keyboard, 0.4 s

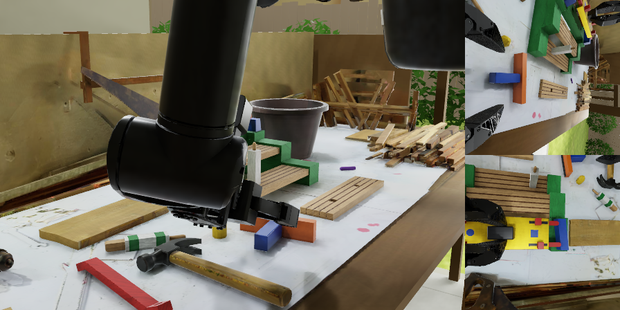R -47 183 1176, -15 97 -21, -81 0 58, 24. L 46 292 787, 37 47 80, 91 0 -42, 92. Camera 351, 0 23 97, 100 0 0

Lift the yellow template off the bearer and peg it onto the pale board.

R> d6 r13 s10 k1 q1 j2 x15
